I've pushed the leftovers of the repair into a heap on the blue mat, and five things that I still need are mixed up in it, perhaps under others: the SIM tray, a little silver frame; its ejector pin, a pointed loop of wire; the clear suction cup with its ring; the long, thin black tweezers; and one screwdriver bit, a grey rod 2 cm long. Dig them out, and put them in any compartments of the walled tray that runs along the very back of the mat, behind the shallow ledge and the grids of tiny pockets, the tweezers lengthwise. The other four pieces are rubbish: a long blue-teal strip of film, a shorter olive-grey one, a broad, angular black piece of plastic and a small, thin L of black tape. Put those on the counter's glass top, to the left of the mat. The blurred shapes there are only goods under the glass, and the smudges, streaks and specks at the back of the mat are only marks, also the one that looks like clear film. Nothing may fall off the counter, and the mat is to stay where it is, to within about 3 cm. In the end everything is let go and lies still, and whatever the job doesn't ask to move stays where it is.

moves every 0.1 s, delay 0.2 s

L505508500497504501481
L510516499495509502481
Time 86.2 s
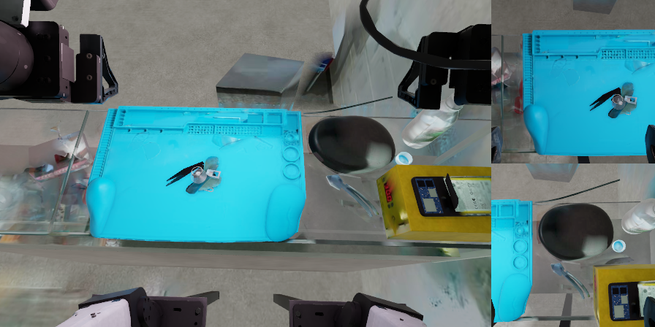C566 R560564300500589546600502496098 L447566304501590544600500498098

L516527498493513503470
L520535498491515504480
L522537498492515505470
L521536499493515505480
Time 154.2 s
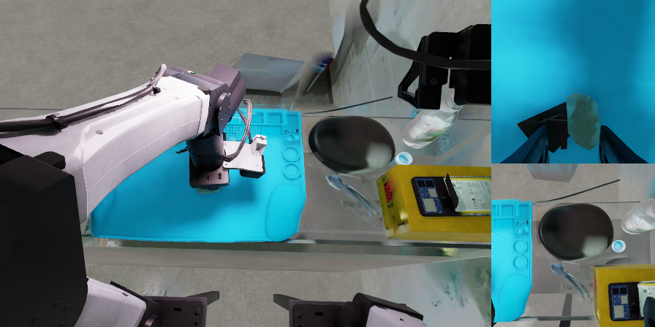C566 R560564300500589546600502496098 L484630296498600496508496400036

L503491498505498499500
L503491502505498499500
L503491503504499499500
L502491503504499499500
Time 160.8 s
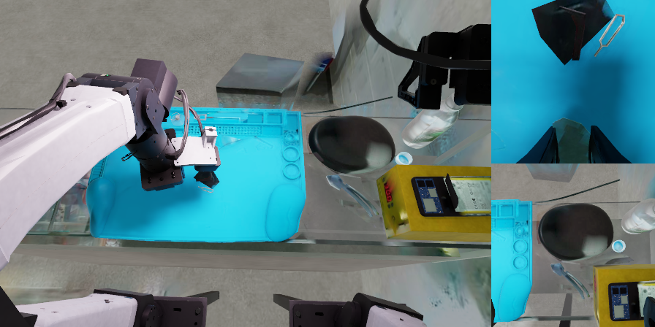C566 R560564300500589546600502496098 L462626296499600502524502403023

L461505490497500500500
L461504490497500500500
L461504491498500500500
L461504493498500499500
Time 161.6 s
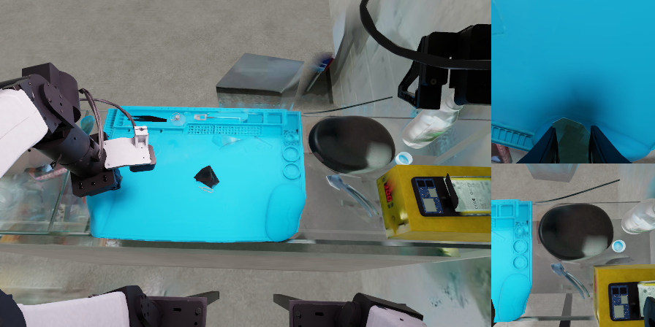C566 R560564300500589546600502496098 L434625294499600502535502406023

L462505496497499499500
L461506495497499498500
L461507495497499498500
L475508495497500498500
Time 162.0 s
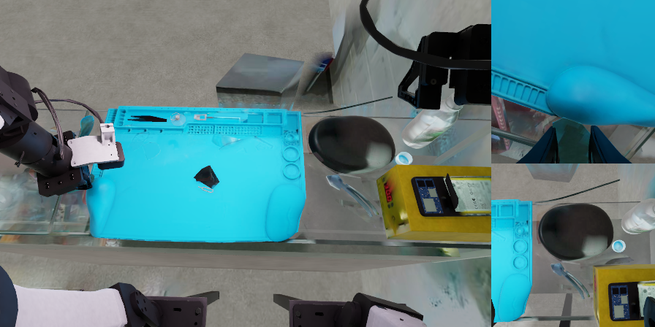C566 R560564300500589546600502496098 L421625294498600502539503408023

L481513496497501498500
L484517496497500498500
L481519497
L485515498
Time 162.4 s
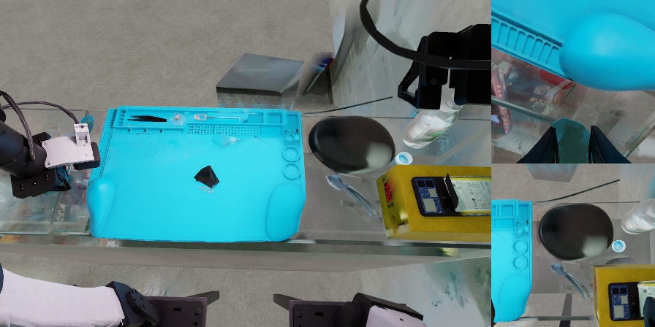C566 R560564300500589546600502496098 L412626293498600501542502409023

L490516500500499500500
L494516501
L496519500499498499500
L498521497498498498500
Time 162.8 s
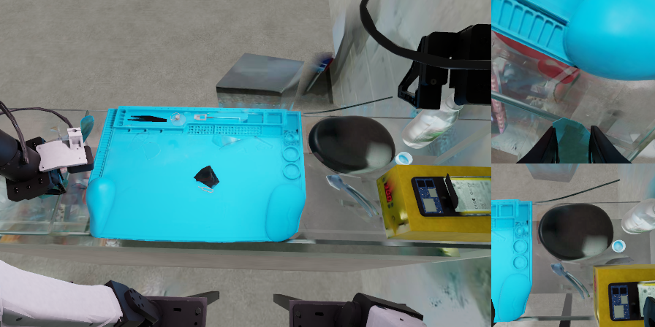C566 R560564300500589546600502496098 L407628293499600500543501410023

L500522495498498498500
L500521495498498498500
L501521495498498498500
L501520496497499498500
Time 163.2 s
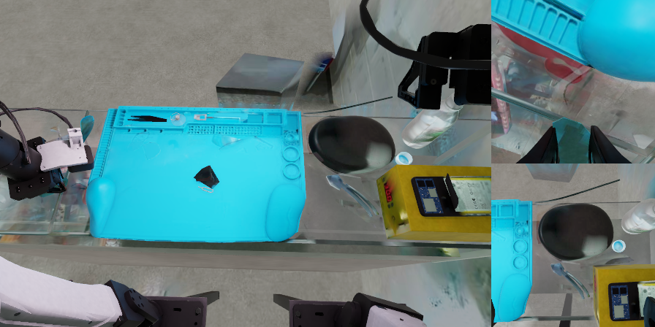C566 R560564300500589546600502496098 L406631294498600502543502410023

L501519496497499497500
L502517495497499497514
L502515495497499498508
L502512495498499498500
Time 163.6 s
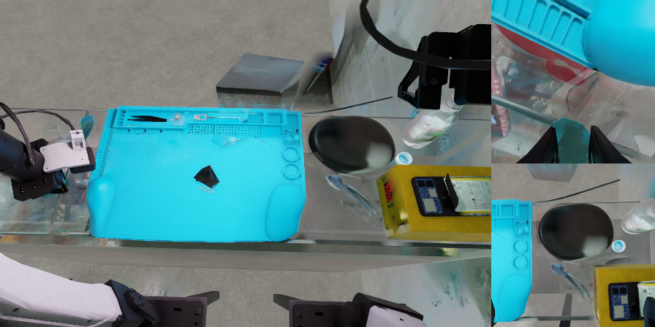C566 R560564300500589546600502496098 L405633294498600501544502410025

L502512494498499498500
L503512494498499498500
L503512494497499498500
L503511494497499498500
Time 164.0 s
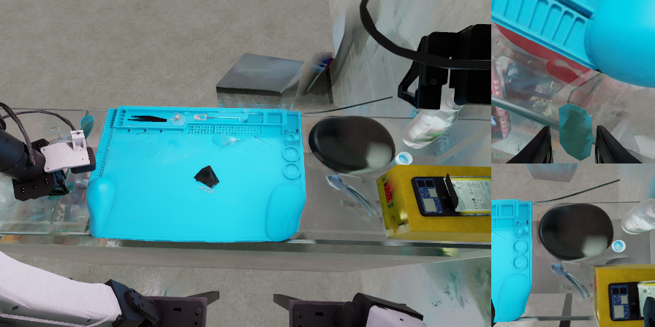C566 R560564300500589546600502496098 L405634295498600502544503410031

L502507496
L501503497
hold
hold
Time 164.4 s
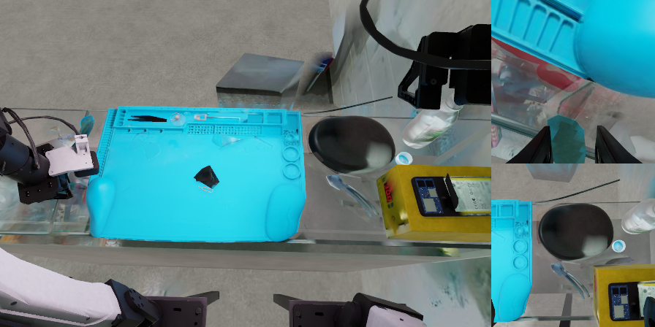C566 R560564300500589546600502496098 L406637293500600499544500410031

hold
L498493502
L496487504
L498478504500502500500
L499470505500504500500
L513470503500506500500
L526470502500507500500
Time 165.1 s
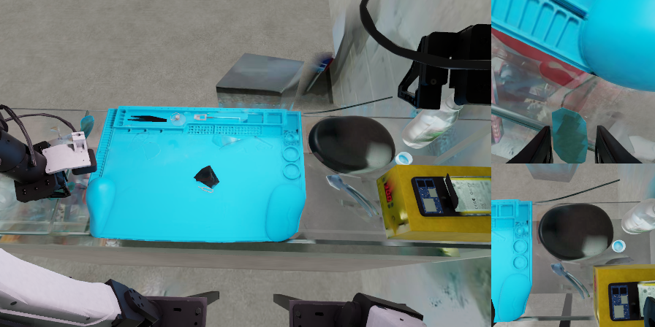C566 R560564300500589546600502496098 L405634294500600499544499410031

L538475502501508500492
L545482502501508500492
L547490499500507500492
L546494499499506499500
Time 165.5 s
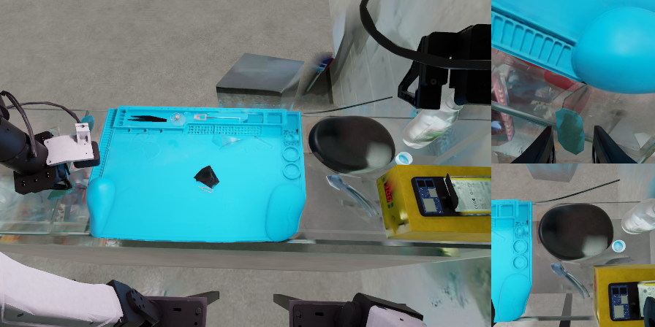C566 R560564300500589546600502496098 L412628296499600500539500408026

L544494501500505500494
L543493502501505500500
L543493502502504501500
L542493502502504501500
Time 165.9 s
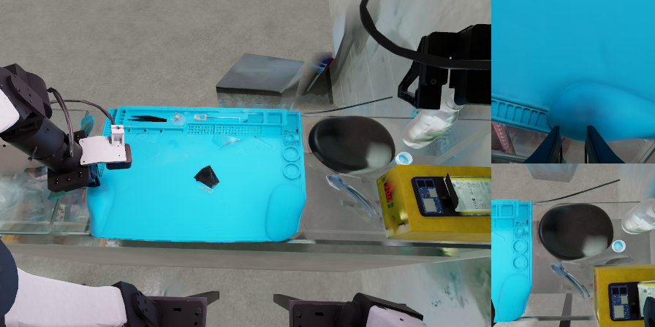C566 R560564300500589546600502496098 L427628296500600498531498405017

L542493503502504501500
L541494504502504501500
L541494504502504500500
L541495503503503500500
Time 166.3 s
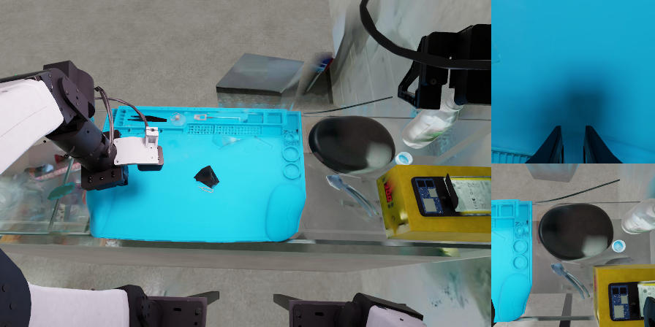C566 R560564300500589546600502496098 L441628296500600497524498403016

L541494503503503500500
L542494503503503500500
L542494505503503500500
L540494505503503500500
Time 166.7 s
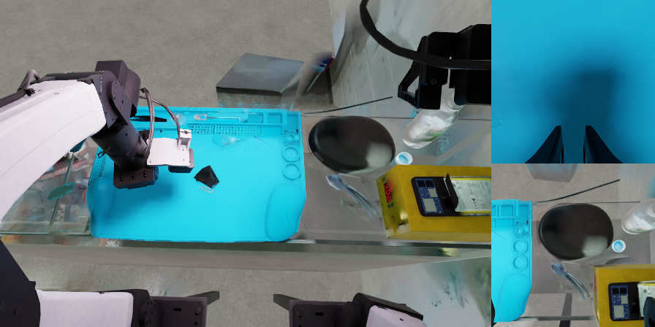C566 R560564300500589546600502496098 L454628297499600497517497402016

L528494505503502500500
L524494507503501500500
L521495508503501499500
L521495509503501499500
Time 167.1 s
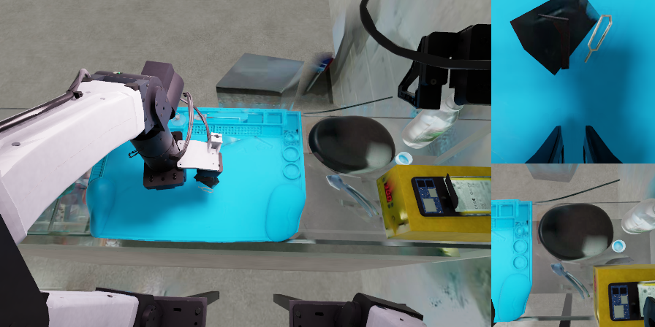C566 R560564300500589546600502496098 L466628296499600497512497401016

L521495509503502499500
L518494510503502499500
L516494510504502499500
L514494510503502499500
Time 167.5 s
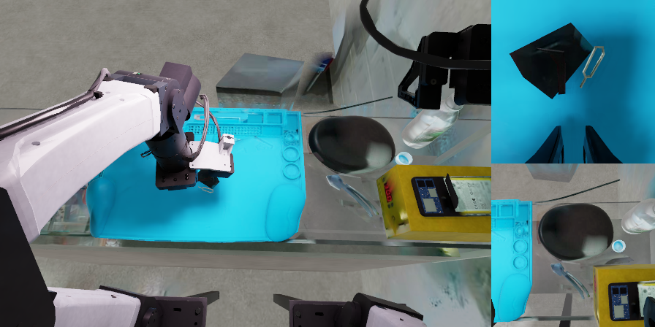C566 R560564300500589546600502496098 L471629296499600497511497401016

L514494509503503499500
L514494509503503499500
L514494508503503499500
L511494508503502499500
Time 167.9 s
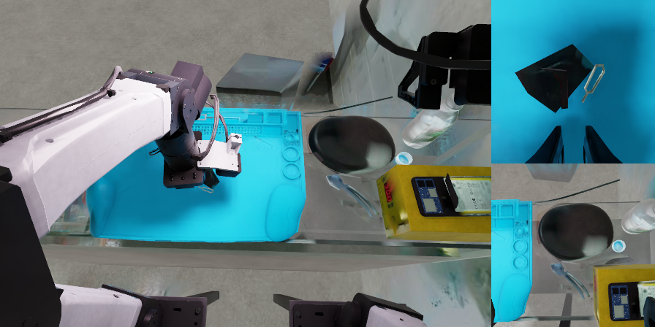C566 R560564300500589546600502496098 L474629297499600497509497400016

L508494508503502499500
L506494508503501499500
L506494508503501499500
L506494508503501499500
